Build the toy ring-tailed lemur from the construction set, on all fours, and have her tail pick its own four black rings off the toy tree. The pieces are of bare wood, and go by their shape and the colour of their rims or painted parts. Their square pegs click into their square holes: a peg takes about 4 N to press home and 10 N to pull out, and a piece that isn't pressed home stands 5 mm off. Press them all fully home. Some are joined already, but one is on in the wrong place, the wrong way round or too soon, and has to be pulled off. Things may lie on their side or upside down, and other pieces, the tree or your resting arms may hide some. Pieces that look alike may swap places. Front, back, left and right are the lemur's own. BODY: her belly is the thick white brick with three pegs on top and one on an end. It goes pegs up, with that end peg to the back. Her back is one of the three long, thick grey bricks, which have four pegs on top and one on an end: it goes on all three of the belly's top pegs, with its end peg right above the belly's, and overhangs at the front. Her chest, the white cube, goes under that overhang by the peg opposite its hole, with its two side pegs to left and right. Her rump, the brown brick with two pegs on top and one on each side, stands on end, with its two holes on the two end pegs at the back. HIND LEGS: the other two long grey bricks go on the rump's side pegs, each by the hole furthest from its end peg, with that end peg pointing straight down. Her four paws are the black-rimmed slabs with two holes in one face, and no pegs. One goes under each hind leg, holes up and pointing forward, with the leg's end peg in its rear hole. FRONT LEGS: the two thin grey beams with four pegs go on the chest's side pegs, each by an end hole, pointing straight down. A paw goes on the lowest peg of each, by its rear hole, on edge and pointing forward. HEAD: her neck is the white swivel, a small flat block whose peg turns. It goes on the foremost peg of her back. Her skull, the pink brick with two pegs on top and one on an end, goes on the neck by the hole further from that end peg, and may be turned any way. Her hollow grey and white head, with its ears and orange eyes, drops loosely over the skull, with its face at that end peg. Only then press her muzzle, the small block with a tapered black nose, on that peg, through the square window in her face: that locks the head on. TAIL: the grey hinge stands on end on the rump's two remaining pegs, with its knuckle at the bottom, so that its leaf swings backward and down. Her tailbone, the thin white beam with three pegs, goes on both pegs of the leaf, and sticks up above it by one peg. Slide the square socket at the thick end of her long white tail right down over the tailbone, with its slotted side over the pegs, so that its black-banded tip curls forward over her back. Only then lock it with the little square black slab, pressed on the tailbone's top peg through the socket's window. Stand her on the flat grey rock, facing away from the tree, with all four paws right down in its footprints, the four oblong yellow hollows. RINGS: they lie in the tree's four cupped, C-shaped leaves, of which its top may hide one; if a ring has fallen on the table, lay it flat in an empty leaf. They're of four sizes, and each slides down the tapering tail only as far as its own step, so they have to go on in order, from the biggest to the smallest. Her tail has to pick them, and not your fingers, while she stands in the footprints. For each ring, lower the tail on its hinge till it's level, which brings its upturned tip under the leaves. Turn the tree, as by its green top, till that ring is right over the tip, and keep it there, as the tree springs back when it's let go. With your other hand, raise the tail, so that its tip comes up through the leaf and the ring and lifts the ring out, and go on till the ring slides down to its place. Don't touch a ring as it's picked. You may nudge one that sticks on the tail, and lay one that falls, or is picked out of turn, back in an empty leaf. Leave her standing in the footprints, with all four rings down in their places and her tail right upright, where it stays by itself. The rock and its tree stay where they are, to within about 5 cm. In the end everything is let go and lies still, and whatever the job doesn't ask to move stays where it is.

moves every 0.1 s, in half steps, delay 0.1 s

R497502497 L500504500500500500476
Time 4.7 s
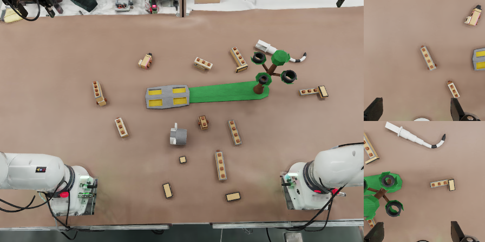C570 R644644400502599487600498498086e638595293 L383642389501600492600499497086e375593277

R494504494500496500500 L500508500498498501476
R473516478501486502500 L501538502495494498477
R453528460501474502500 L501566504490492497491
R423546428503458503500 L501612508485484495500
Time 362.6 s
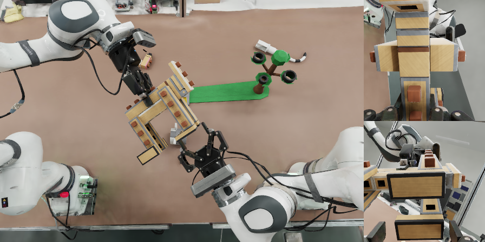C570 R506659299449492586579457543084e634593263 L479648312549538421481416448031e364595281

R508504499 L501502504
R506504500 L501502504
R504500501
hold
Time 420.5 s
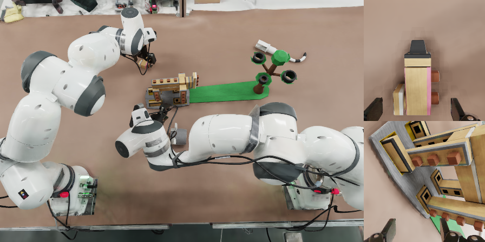C570 R485742348540563567533423554060e563644283 L447757423499600498593500464086e420634321

L501518508
L501518508
L503514508
L501512508
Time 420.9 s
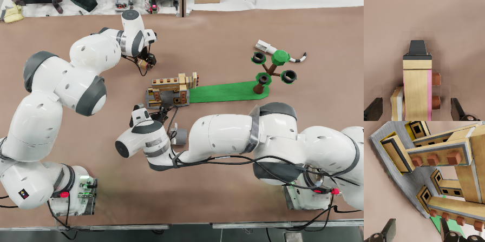C570 R485742348540563567533423554060e563644283 L447759423499600498593500464086e421635322

L501510508
L501506508
L500504506
L502502506
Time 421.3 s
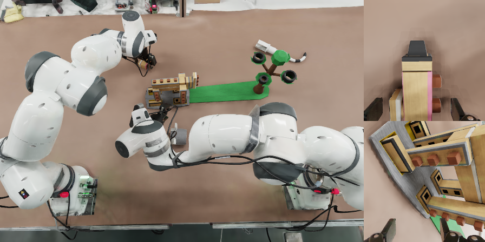C570 R485742348540563567533423554060e563644283 L447761424499600498593500464086e421636323

L502500506
L502500506
L500500506
L500502506
L499502504
hold
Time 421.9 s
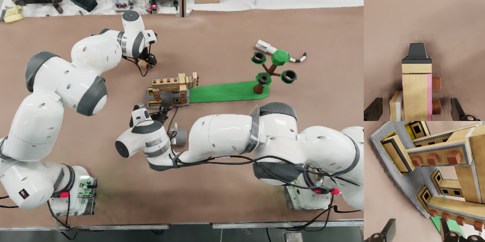C570 R485742348540563567533423554060e563644283 L447761424500600499593500464086e421636323

hold
L500502500502502499460
L499502498500502500460
L499500496500502500460
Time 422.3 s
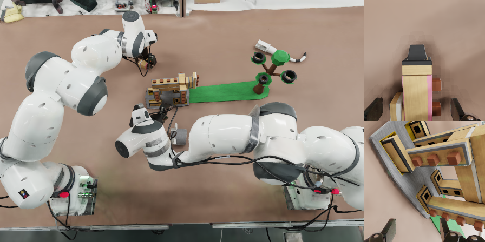C570 R485742348540563567533423554060e563644283 L448761425500600500593500463079e421636323

L499500496500500500460
L499500496500500500460
L499500496500500500460
L499500496500500500460
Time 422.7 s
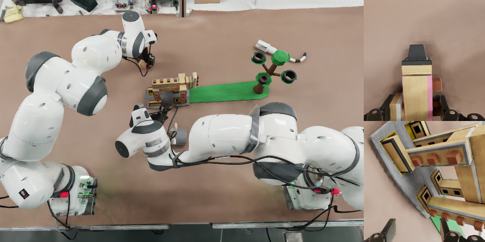C570 R485742348540563567533423554060e563644283 L448761425500600500593500463059e421636323

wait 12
R500498500499502503500 L497498497
R500494500499502504500 L497494497
R502472499500504517500 L497476497
R502452499500508530500 L499458496
R508414497500512551500 L500424487501504497490
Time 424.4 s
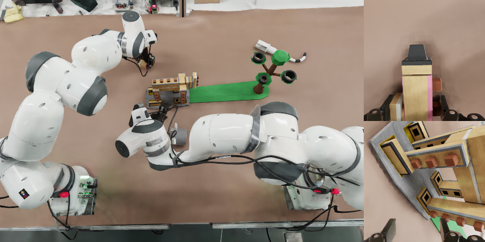C570 R484741348537565567537424553060e564641284 L448761425500600500593500463059e421635323

R511384496496516565500 L501392478501510496490
R521360494492520577500 L504366447504526488490
R529348492489522581500 L507352414506542481490
R532346488483526583500 L512348374509558473490
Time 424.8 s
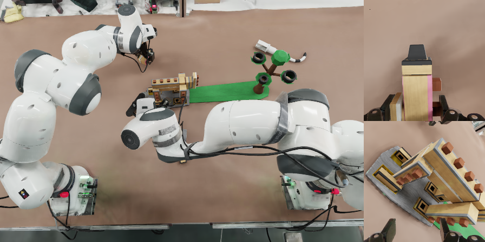C570 R481725349518575564564442550060e575624284 L450749425505600503590497456059e417628319

R531352486481528582500 L518348344513570465490
R528358483474530580500 L522348326517578460490
R522362485469530579500 L522346320520580455490
R517360488464530577500 L516346322523580453490
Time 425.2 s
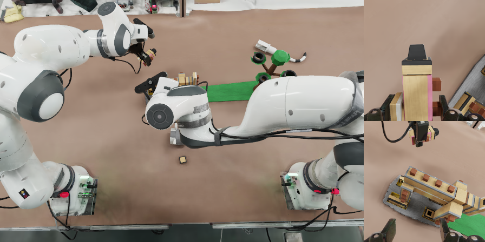C570 R483702348491582556588481543060e596605284 L455729407524597505567488426059e403609305

R513358489462530576500 L514346329528580454490
R509356490456530573500 L516346333532578454490
R507354491453530570500 L519348336534576453490
R504356494452530567500 L521350337534574453490
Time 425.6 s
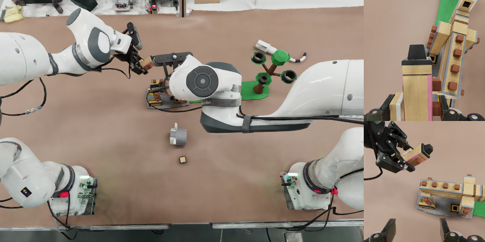C570 R484680347464584542593526527060e615596282 L459709384548588504527489404059e384596286

R501358496451526563500 L522350339533572452490
R491384499457520552500 L521366360531560457490
R482410502462514542500 L520384380526548461490
R472452504475508526500 L514416416516532473490
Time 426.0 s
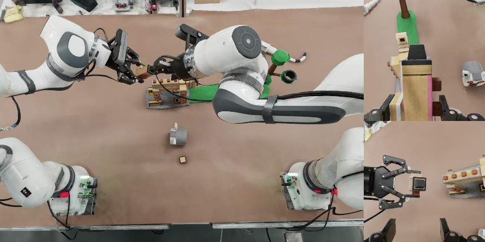C570 R485661347443577527581559501060e626593279 L462690363566575498491505401059e368593269

R460482502485502516500 L510442445508520480490
R459496498495498508500 L508462469502512489490
R461502497498496505500 L509472484501508491490
R464500500501494504500 L509474488499504492490
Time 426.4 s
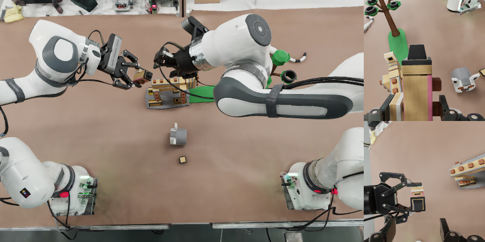C570 R484658348437575523575566491060e627593279 L463685356571570496482512402059e360594263

R468498501503494501500 L509474490497504492490
R470494500503494501500 L507474491497502492490
R472492500503494501500 L507474491497502492490
R472492500503494501500 L507474491497502492490
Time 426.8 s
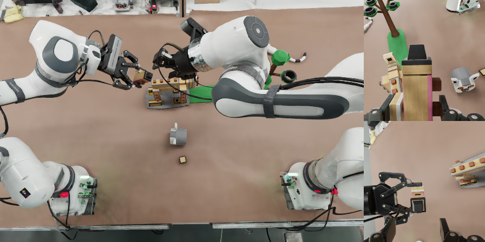C570 R483659348437574523575566491060e627593279 L463685356571570495481513403059e360594263

R472492500503494501500 L508474493497504492490
R472492500503494501500 L508474493497504492490
R472492500503494501500 L508474493497504492490
R473492501503494501500 L508474493497502492490
R476492504 L508474493498502494490
R481492507 L508474493498502494490
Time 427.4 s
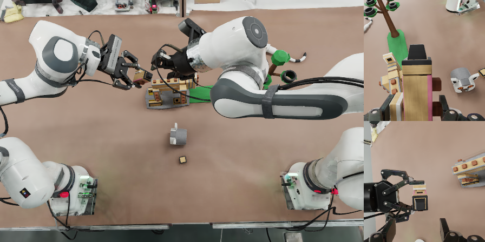C570 R481658347436574522574566493060e626593280 L463685356571570495481513403059e360594263

R488494507 L508474493498502494490
R491494505 L508474493498502494490
R493494505 L508474493498502494490
R492494503 L506474494498502494490
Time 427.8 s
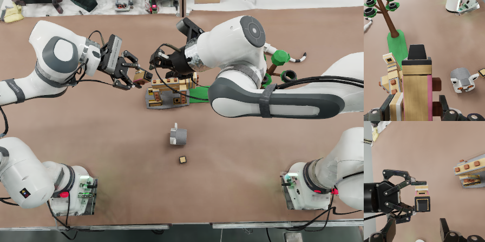C570 R481658347436574522574566493060e625594280 L463685355571570495481513403059e360594263

R492494503 L505476496498502494490
R492496503 L504482499
R494496502 L503488501
R494498502 L503492501
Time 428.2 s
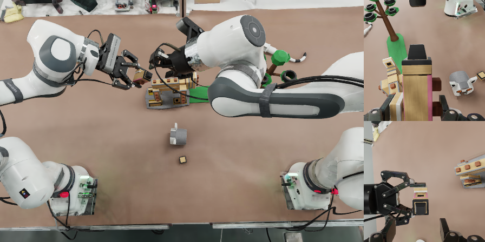C570 R480658348436574522574567494060e625594280 L463682354573568494480513403059e359594262

R494498502 L503492501
R494498502 L503492503
R494498502 L503492503
R494498502 L503492503
R496498501 L503492503
L503492503
L503494503
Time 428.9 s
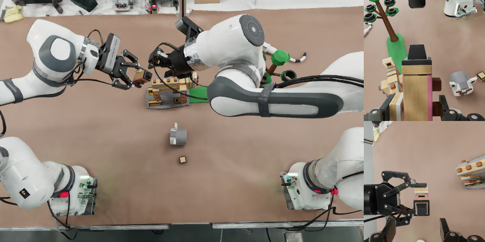C570 R480657348436573522574567494060e624594280 L463682354573568494480513403059e359594262

L503496501
hold
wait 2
R488516502
R475532507501500502500
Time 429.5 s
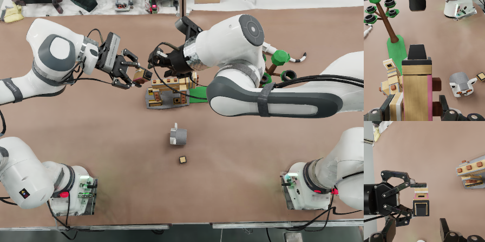C570 R479658348436573522574567494060e623594280 L464681355573568494480513403059e358594262

R464546511
R459548515
R461540516504502505500
R465530515504502505500
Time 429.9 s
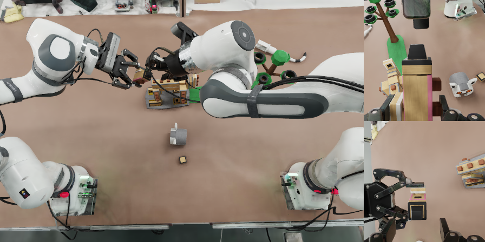C570 R476664348436574521574567494060e619595281 L464681355573568494480513403059e358594262

R473520512
R478514510
R482510509
R486504507
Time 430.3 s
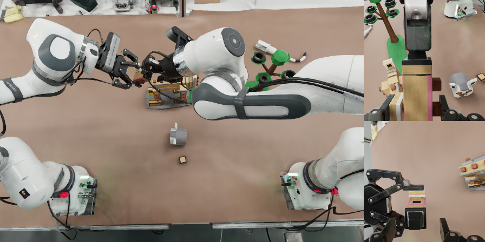C570 R472668350435573522574567494060e614596283 L464681354573568494480512403059e358594262

R486506507
R486508507
R486506507
R488506507
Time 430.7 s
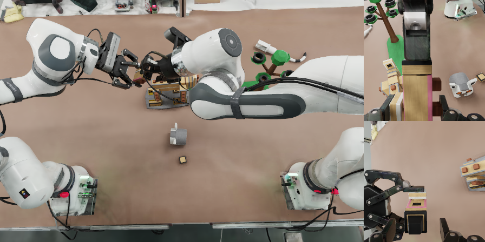C570 R471669351435573522574567494060e612597283 L464681355573568494480512403059e358594262

R489504504
R491500503
R492498503
R494498502
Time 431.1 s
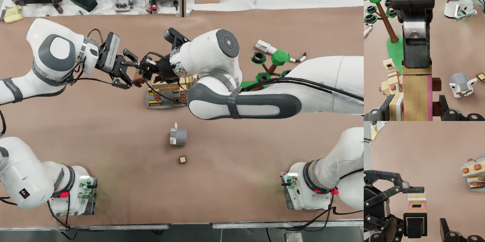C570 R470670351435573522574567494060e611598284 L464681355573568494480512403059e358594262

R496498501
R496498501
R496498501
R496498501
R496498501
R496498501
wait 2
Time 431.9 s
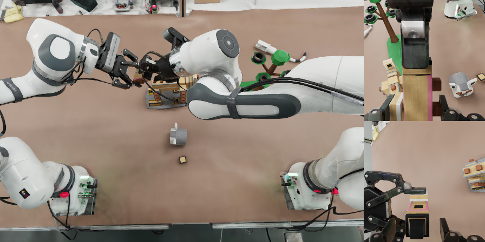C570 R469670351435572523573568494060e611598284 L464681355573568494480512403059e358594262

hold
hold
hold
R504500501
